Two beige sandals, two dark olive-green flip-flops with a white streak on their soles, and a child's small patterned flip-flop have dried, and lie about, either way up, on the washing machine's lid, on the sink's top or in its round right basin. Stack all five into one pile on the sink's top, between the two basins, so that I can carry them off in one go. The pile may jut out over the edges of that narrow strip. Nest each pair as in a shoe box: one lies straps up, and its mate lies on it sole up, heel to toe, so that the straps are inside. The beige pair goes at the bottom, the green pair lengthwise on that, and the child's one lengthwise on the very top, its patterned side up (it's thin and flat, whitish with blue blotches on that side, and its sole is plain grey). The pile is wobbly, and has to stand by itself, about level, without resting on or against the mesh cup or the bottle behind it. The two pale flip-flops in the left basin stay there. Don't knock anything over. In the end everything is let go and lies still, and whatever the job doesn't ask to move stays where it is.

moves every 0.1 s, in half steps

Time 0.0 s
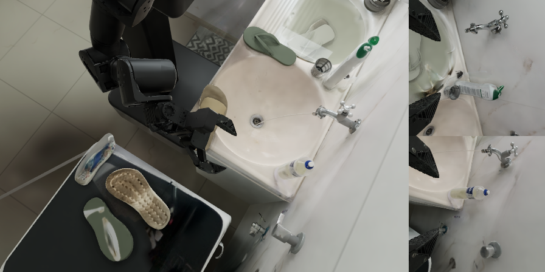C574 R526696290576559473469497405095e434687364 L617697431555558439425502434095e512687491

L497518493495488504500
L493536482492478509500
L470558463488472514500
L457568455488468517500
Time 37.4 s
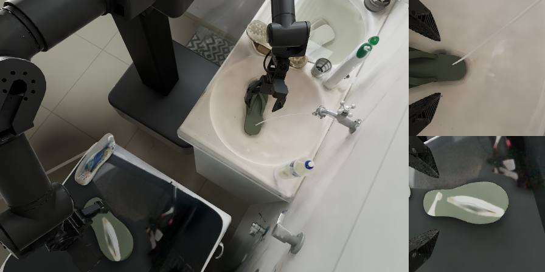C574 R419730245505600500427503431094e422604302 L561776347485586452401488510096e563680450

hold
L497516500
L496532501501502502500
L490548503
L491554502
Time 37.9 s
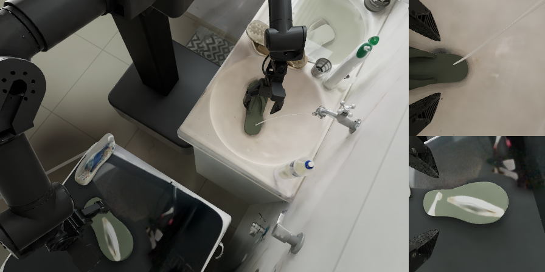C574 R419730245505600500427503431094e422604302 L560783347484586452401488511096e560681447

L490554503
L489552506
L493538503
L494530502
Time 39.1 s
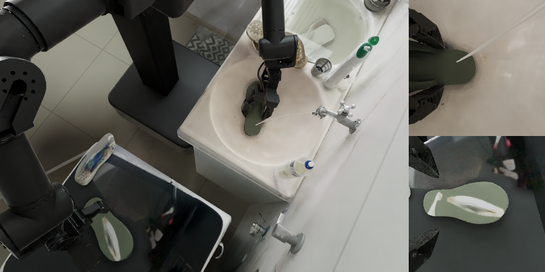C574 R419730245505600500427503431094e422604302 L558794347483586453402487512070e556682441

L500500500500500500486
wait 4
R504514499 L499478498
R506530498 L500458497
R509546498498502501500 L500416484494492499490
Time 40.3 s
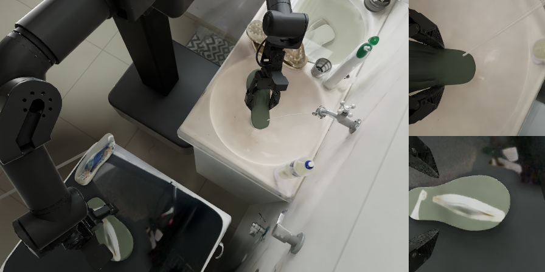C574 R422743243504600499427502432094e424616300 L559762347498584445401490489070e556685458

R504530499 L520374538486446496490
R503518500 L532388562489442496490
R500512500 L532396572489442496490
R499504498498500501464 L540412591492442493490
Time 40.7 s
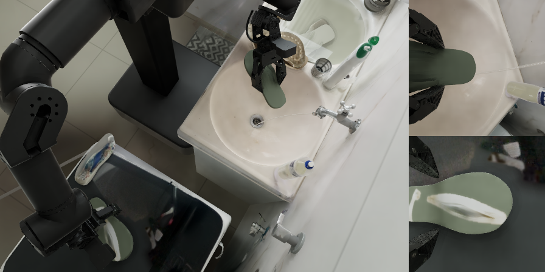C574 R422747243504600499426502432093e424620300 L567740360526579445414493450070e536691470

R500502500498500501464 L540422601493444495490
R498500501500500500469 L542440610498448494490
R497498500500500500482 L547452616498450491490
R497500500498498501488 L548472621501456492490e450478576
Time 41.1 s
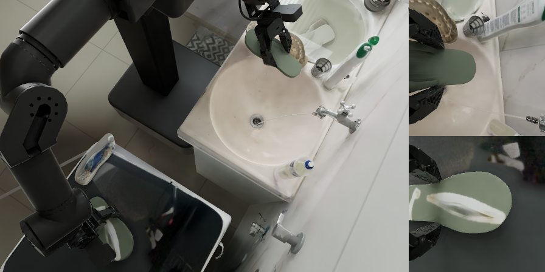C574 R422747243504600499426502432071e424620300 L576728382549576457437497422070e517691480

R497502500498498501488 L547486626502462490490e468470588
R497502500500500500488 L544514616507476489490
L533536602508486491490
L521542565506494495490
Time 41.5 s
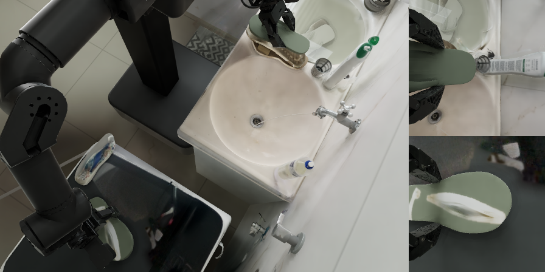C574 R422747243505600498427502432071e424619300 L585729402560573468450503413070e513685495

L506542533
L503522513
L499508506
hold
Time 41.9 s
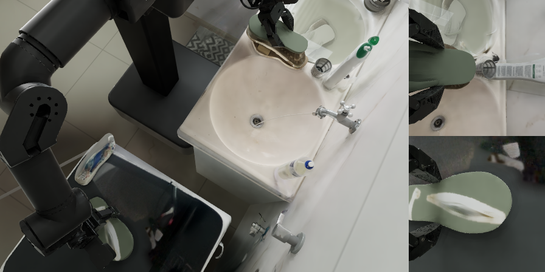C574 R422747243505600498427502432071e424618300 L586735406560574469450505413070e513683500

hold
R505478506 L502506499
R510456510 L502514499
R544446536504506499490 L500520500
R579448560506510498490 L500522500503500500490
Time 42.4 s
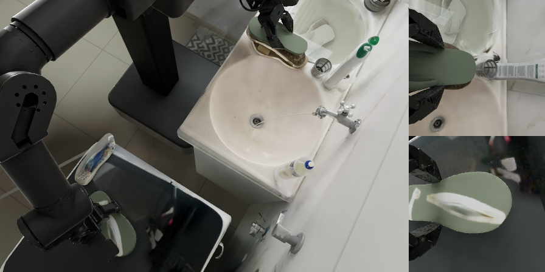C574 R429740249504600501424504435071e423611301 L586738406560574470450505413070e513683500

R607460573507510492490 L498518501
R608470575507510492490 L502514499
R607480579509510492490 L503508497
R611484580509510492490 L502504499
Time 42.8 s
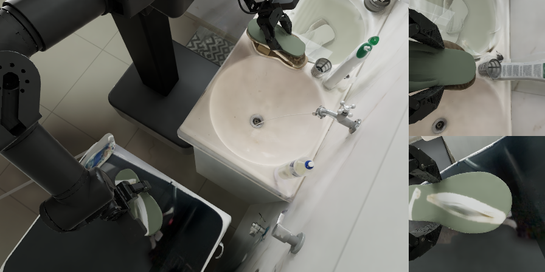C574 R451735266509599506419511443071e422604302 L585740406560574470450505413070e513683499

R609486579508510494490 L503500500500498500527
R611488580508510491490 L503500500500498500527
R611490580508510491490 L503500500500500500521
R610494583508510494490 L503500500500500500509
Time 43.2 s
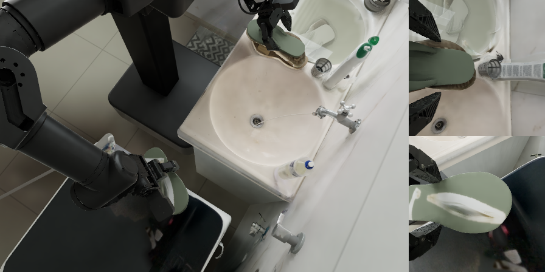C574 R473734283514598510414517451071e422604302 L586740406560574470451505413095e513683499

R614496585509510492490 L498490501
R614496585508510491490 L495478504
R613496584508510491490 L490450503
R613496589511510491490 L485432507
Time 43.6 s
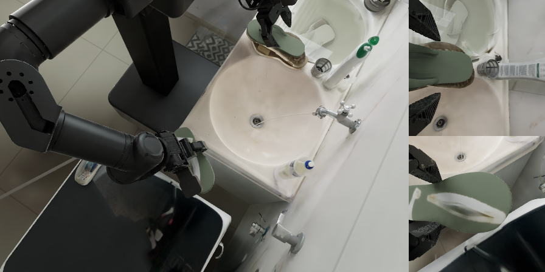C574 R492733297519597514412523459071e424610300 L584736406560575471451506413095e512683499

R615498589511510491490 L484420505
R617498591509510492490 L483418508
R615496592511510491490 L487432506
R616496594510510490490 L494448505
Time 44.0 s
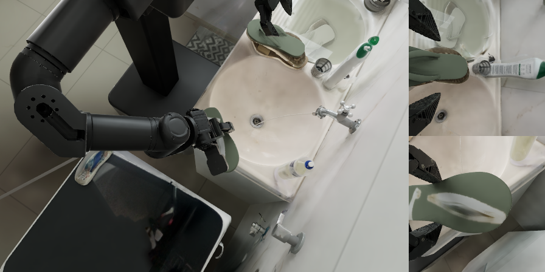C574 R515733314524595518409529469071e428624298 L580721407560575470451505413095e509684496

R617498591510510490490 L498474504
R618496595512510490490 L504488502e519494518
R616496594511510491490e553624524 Le525492521
R618494595510510490490e560626536
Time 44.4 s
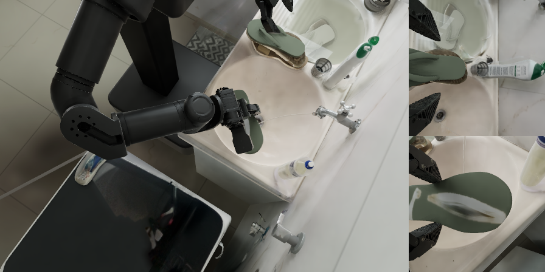C574 R540733333532593521409536480071e440647301 L580717408560574471451505413095e511684497

R614500601514512492490
R612502598512512493490
R606496584511510491490
R594494579509508492490 Le512496511
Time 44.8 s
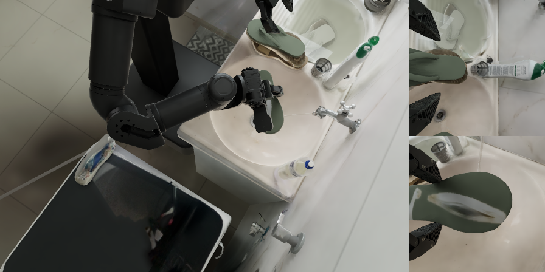C574 R559734349537590524409540490071e453665309 L580718408560574471451505413095e511684497

R566498550505506496490e549550542 Le513496513
R543496537505502496490e532534533
R521498517
R507500505
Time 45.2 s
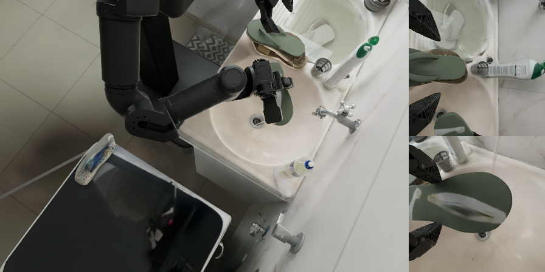C574 R569734357539588526410542493071e460672315 L580718408560574470451505413095e512683498

hold
hold
hold
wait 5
L495504484502512496500
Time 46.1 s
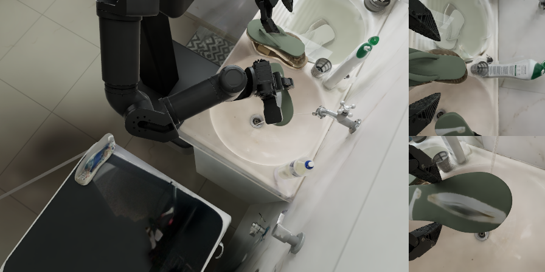C574 R569734356540588526410542494071e461672315 L580718407560574470450506414095e514683499

L488506469505524491500
L472506443509544482500
L460506422510560477500
L455506415510566477500
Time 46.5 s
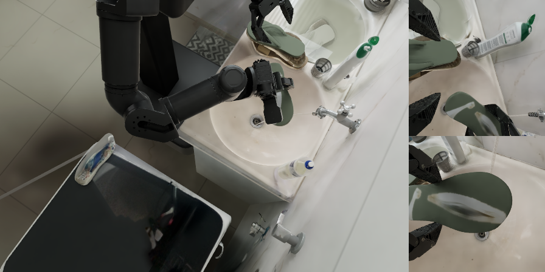C574 R569734356540588526410542494071e461672315 L574719395557568454425518436095e528681501

L455504415511568476500
L460502414510566474500
L461502413508564475500
L468506418507556479500
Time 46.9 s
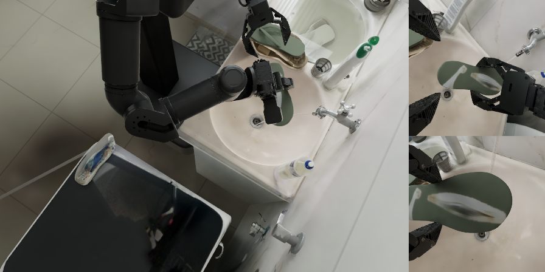C574 R569734356540588526410542494071e461672315 L566720380543564437410534473095e549678498

L477508424505548481500
L493510447500528487500
L504512466501510494500
L504512486
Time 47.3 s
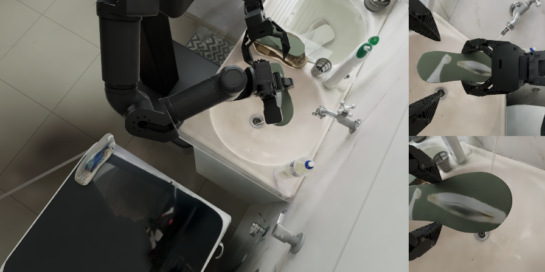C574 R569734356540588526410542494071e461672315 L563723368534562429409542494095e561675490

L501500492
hold
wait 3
L506512488497500500500
L514524476497498500500
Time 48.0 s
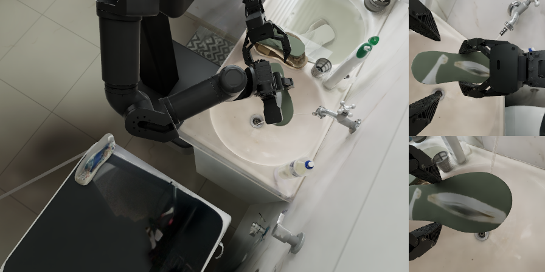C574 R569734356540588526410542494071e461672315 L564724366534561429410542493095e561676488

L518536468498496501500
L520536461
L518534468
L516526472
